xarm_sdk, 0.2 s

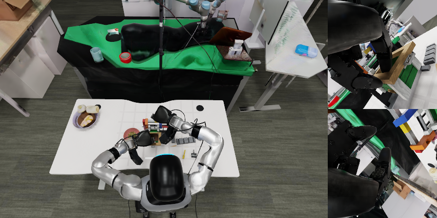R 365 -6 307, 49 -6 -87, 31 94 11, 32, tips -9 67 128, 0 108 126, -44 50 62. L 311 88 159, 51 -3 -86, 5 100 0, 14, tips -14 -77 124, -12 -100 123, -52 -47 58. Camera -146 11 1138, 57 -3 -82, -7 -100 -1
right.set_servo_cartesian([364.8, -5.9, 307.5, 172.8, 28.8, 158.4])
right.set_gripper_position(261)
right.move_thumb(-8.7, 67.0, 128.0)
right.move_index(-0.3, 108.2, 126.0)
right.move_middle(-43.7, 50.4, 62.0)
left.set_servo_cartesian([311.1, 88.2, 159.4, 179.8, 30.4, 176.8])
left.set_gripper_position(122)
left.move_thumb(-13.9, -76.5, 124.2)
left.move_index(-12.1, -100.1, 123.4)
left.move_middle(-51.6, -47.3, 58.4)

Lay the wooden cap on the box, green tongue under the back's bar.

right.set_servo_cartesian([364.8, -6.0, 307.3, 172.8, 28.9, 158.4])
right.set_gripper_position(320)
right.move_thumb(-8.7, 67.8, 127.9)
right.move_index(-0.2, 107.6, 125.9)
left.set_servo_cartesian([311.9, 86.6, 158.9, 179.8, 30.6, 176.7])
left.set_gripper_position(0)
left.move_index(-12.1, -100.3, 123.5)
